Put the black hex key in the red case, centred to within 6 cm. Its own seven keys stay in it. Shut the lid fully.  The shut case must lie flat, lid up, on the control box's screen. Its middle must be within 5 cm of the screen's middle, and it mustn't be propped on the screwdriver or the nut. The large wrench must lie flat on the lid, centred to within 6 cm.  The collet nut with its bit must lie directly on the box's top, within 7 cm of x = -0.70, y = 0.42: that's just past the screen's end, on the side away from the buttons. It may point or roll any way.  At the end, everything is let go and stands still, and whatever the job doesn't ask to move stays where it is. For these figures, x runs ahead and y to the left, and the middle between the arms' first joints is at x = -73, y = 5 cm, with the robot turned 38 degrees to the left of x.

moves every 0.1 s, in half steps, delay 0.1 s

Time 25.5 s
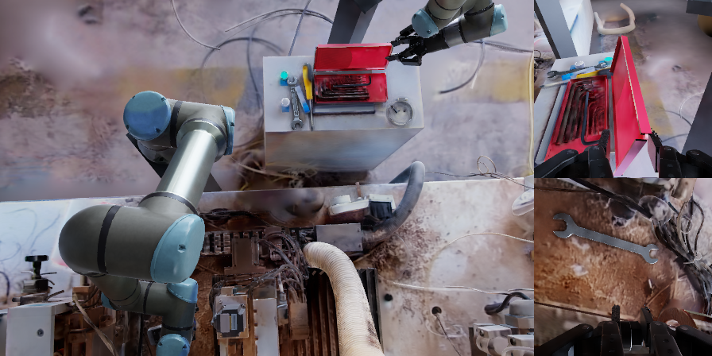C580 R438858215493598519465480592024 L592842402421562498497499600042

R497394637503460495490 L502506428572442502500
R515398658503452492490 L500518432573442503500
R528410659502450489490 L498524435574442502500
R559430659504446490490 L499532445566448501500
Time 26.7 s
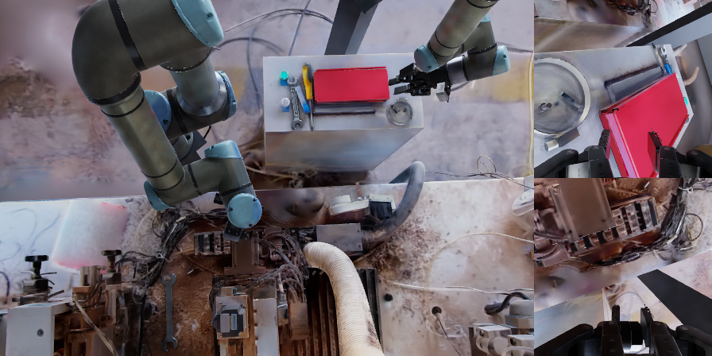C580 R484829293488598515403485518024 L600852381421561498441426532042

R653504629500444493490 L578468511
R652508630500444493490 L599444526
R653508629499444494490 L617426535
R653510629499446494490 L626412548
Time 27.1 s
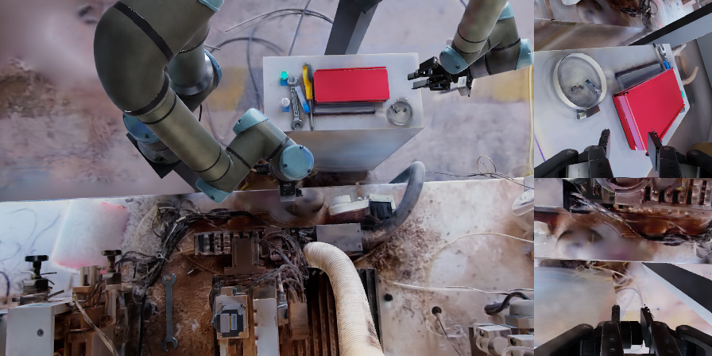C580 R512829316488599511402490483024 L616844386421561498442425532042

R653512629498444496490 L624414554
R652516630498444496490 L621414564
R652518630498444496490 L620414568
R650518629497444498490 L617414573
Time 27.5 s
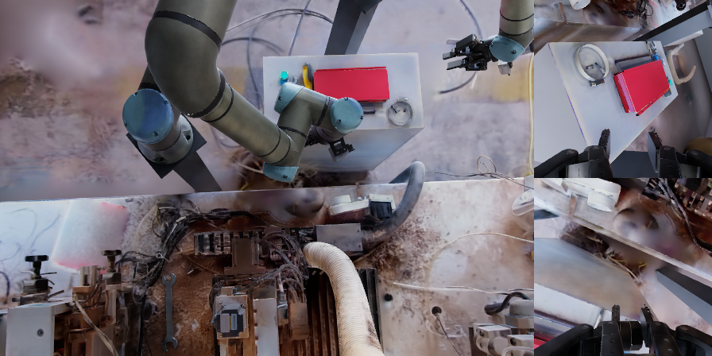C580 R540832339488599504414492450024 L638829397421561498442425532042

R651520628498444499490 L616416575
R651522628497440501490 L606422571
R651526628497440501490 L596430565
R650528627496438502490 L567450544
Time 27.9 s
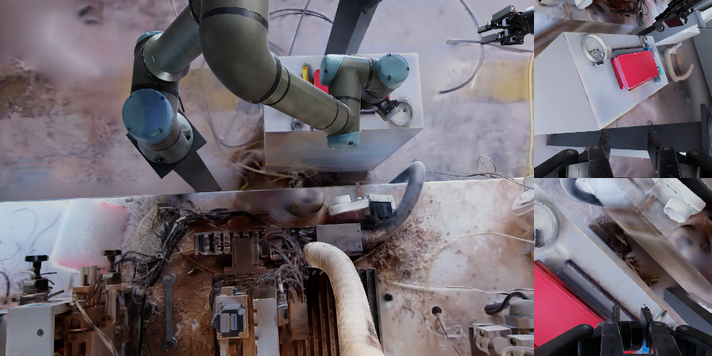C580 R568835362488599498437491423024 L657815410421561498442426532042

R648532625496438502490 L545466530
R643540622495434504490 L519486512
R640546620495432504490 L510494506
R614552600496434507490
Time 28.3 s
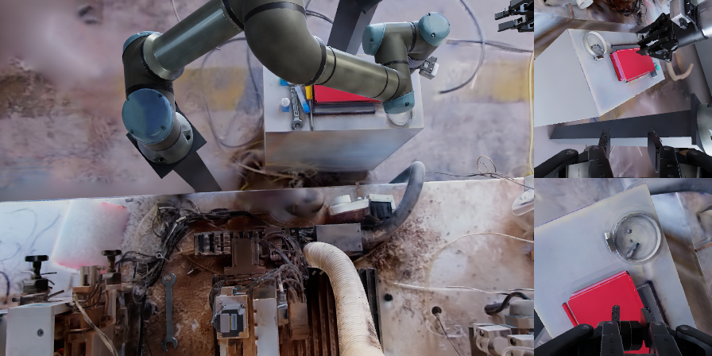C580 R595841384489599491473488404024 L662811414421561498441426533042

R589554579497440508490
R550568545499460506490
R528578527498474503490
R506582509499490502490
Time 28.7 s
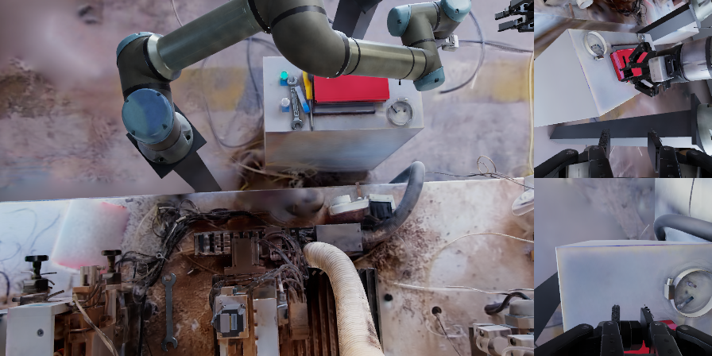C580 R607852394488598486502486401024 L662811414421561498441426533042

R503574507
R499554502
R499538502
R499518502
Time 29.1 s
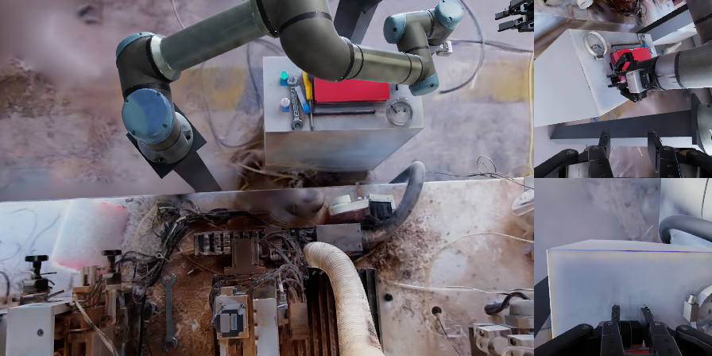C580 R607862395489598485504486401024 L662811414421561498441426533042

R499510502
hold
hold
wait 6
R500500500500500500523
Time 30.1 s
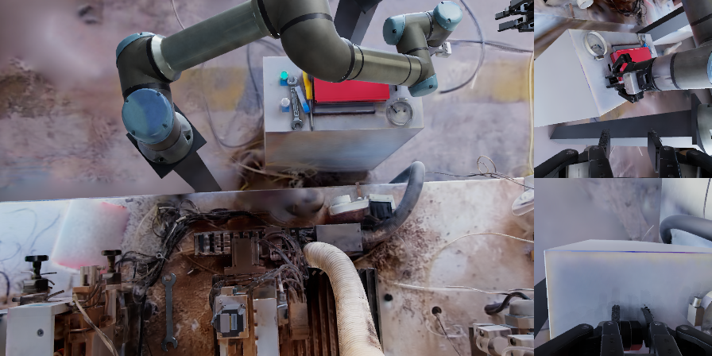C580 R607863395489598486504486401024 L662811414421561498441426533042

R502500501500500500523
R500500500500500500523
R500500500500500500516
hold
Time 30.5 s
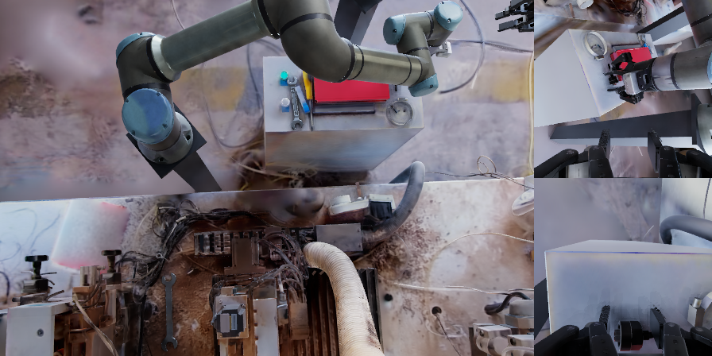C580 R607863395488598486504486401047 L662811414421561498441426533042

hold
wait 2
R502478504
R505458508
R498430503500506500500
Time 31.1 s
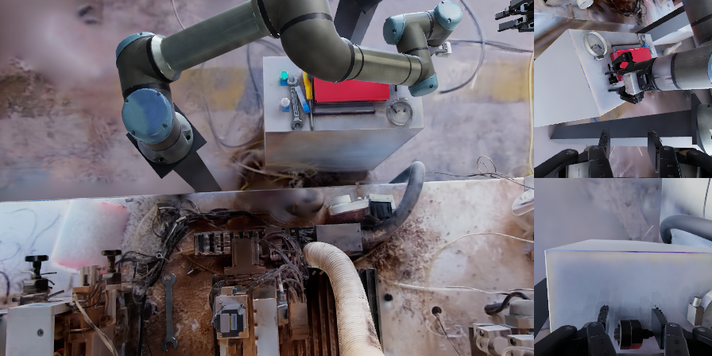C580 R607860395488598486504486401047 L662811414421561498441426533042

R492418495501510498500
R451432462503528495500
R419454430504542493500
R384468402505558492500
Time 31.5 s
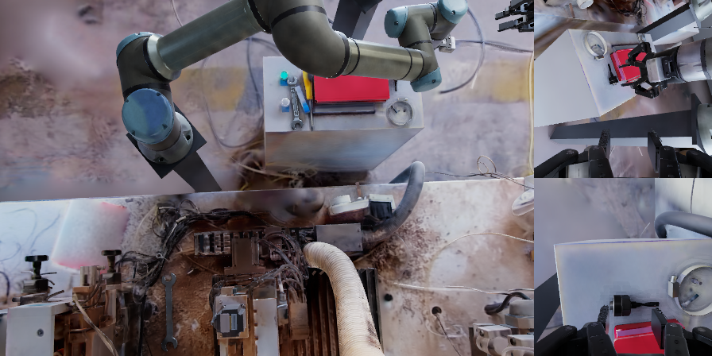C580 R600849390489599489489487401047 L662811414421561498441426533042

R375468394504562493500
R367472388506566494500
R369472390506566494500
R368476387506568494500
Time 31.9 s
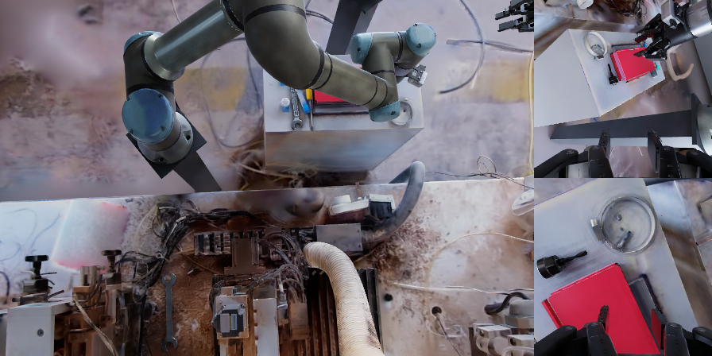C580 R577844371490599497451492413047 L662811414421561498441426533042

R366478386507568497500
R365480385507570500517
R366480386507570500517
R365482385506570501516
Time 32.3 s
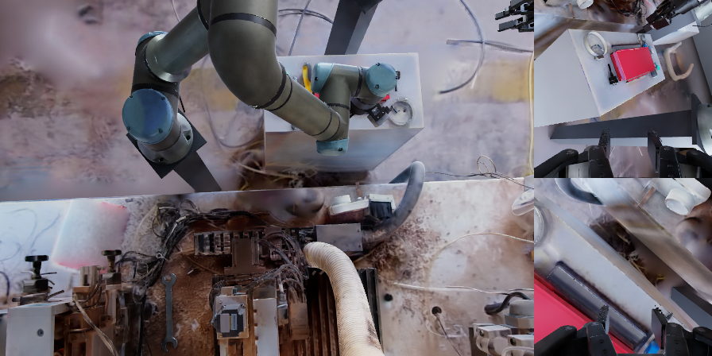C580 R552840350491599505419495442060 L662811414421561498441426533042

R363484384507568504500
R363486384508568505500
R363486384507570507500
R362488385507570507500
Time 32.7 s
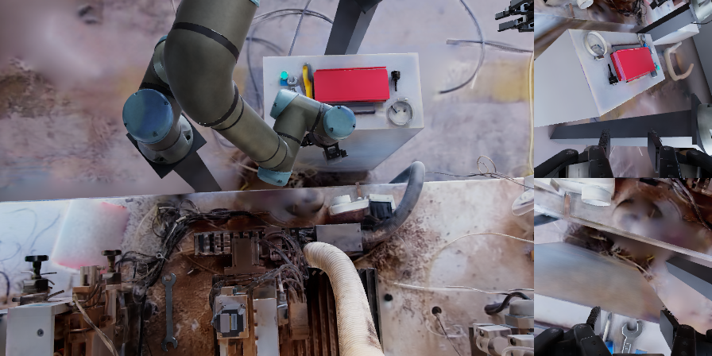C580 R527838329492599513402495481063 L662811414421561498441426533042

R362488385506570509500
R363490386508568510500
R363492386507568511500
R361494387508568514500
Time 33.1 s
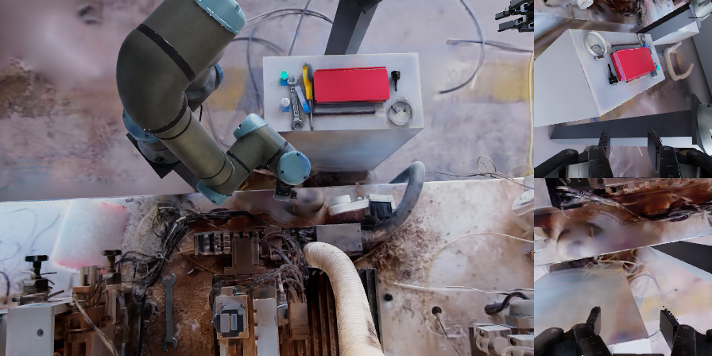C580 R502836309494598521404488524063 L662811414421561498441426533042

R358496388505570515500
R357498389506570518500
R356502391506570518500
R356506391504570519500
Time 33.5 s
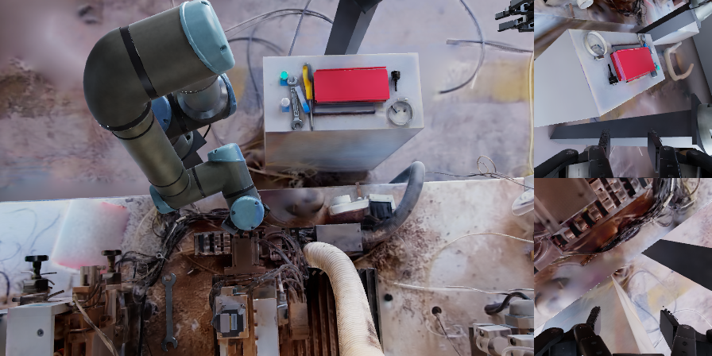C580 R476835289494596527424478562063 L662811414421561498441426533042

R356510391504570519500
R360516389504572524500
R365522385505572526500
R386530388503566530500
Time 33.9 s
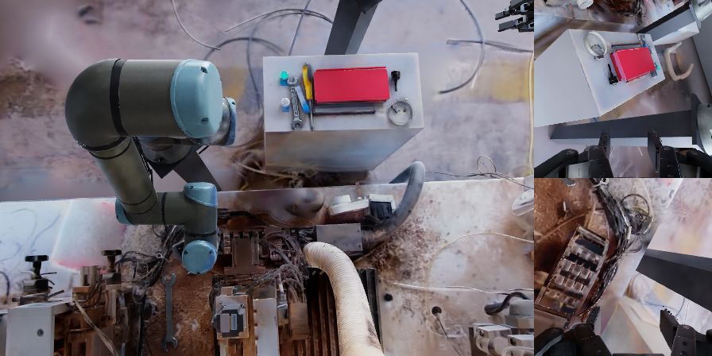C580 R451838268494595532462468587063 L662811414421561498441426533042

R401534394504560531500
R420548394504558535500
R426556385505560541500
R437576383502560546500
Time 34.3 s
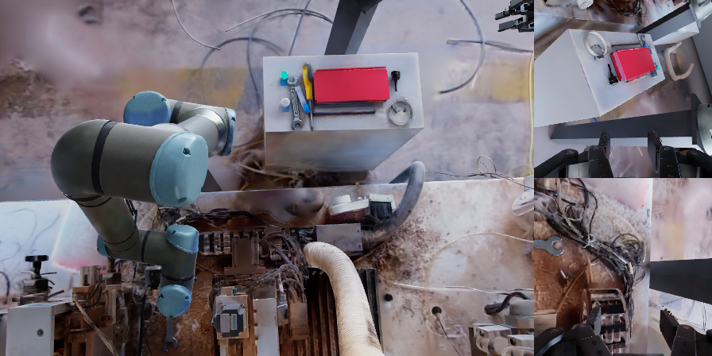C580 R435846248487592537505463593063 L662811414421561498441426533042

R444586382501558548500
R458596398497548543500
R465594409497540538500
R473596426496534533500
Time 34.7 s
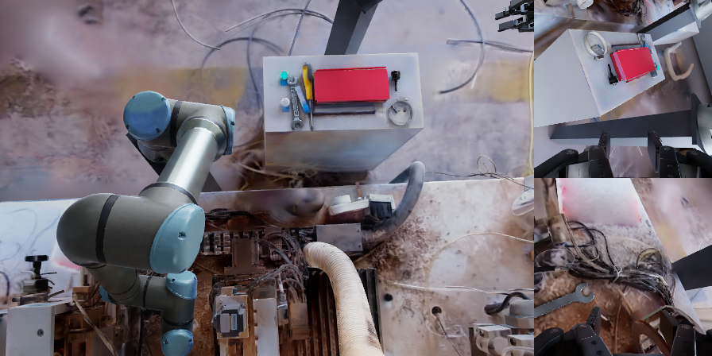C580 R427862229475587543543471585063 L662811414421561498441426533042

R475598427495532530500
R479600435493530526500
R482600434493528526500
R487598438493526526500
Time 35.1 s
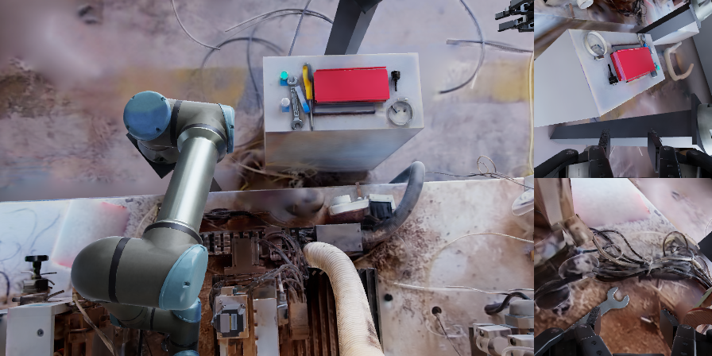C580 R423879216469584545564483575063 L662811414421561498441426533042

R490596437493526526500
R497590441494524525500
R501586442494522525500
R504564455496514518500
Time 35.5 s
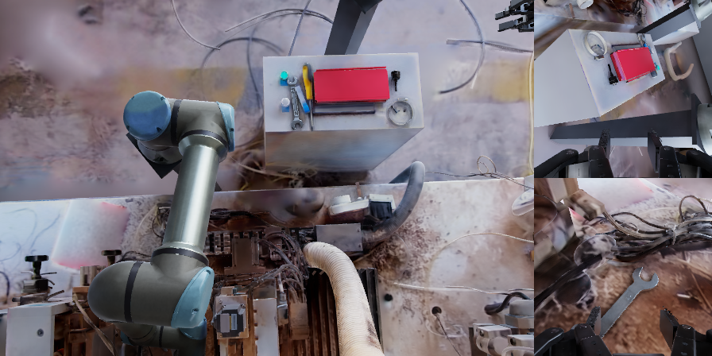C580 R422895205463580547576498565063 L662811414421561498441426533042

R503548469496510514500
R500522488499504506500
R500512496
hold
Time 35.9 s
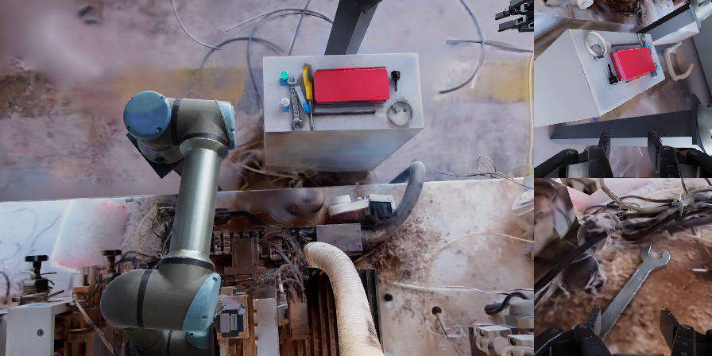C580 R422901201460579547579503562063 L662811414421561498441426533042

hold
R490512505500500500488
R478524510500500500488
R466538517501500498489
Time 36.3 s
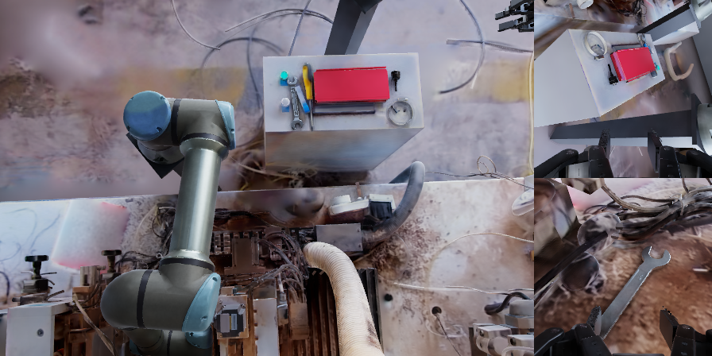C580 R421903201460579546579504562052 L662811414421561498441426533042

R462542519
R468540518
R474534515
R485524512
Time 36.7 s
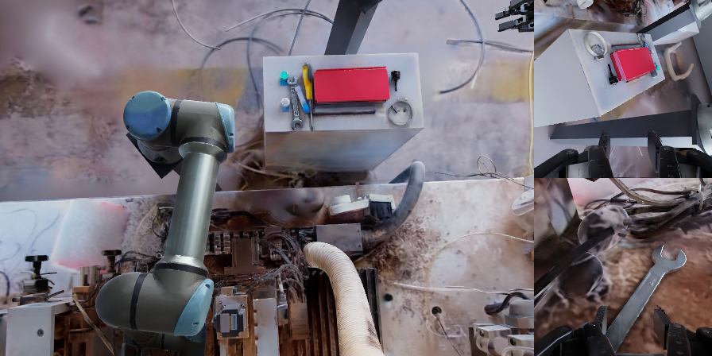C580 R415910204460579547579503562052 L662811414421561498441426533042

R489518510
R494508506
R495504504
hold
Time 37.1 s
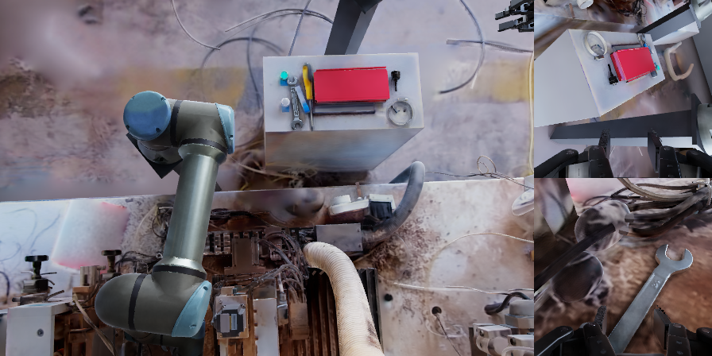C580 R414912205460579547579503562052 L662811414421561498441426533042

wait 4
R500502500
R500504500
R511502502500508500500
R521500504497516501500
R531498503496524502494
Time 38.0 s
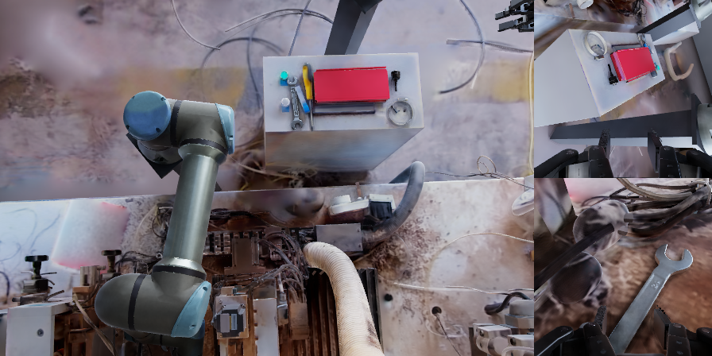C580 R415913206462579549581503558052 L662811414421561498441426533042

R535496501494524501494
R536494499494524501487
R538496500496524500493
R531496500496522500487
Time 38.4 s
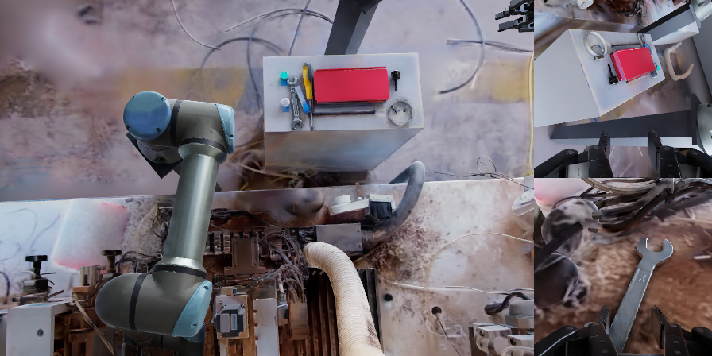C580 R421912207469580552589505545039 L662811414421561498441426533042

R527496498496520500494
R515496498497512501461
R507496500499504502467
R500496496500500500468
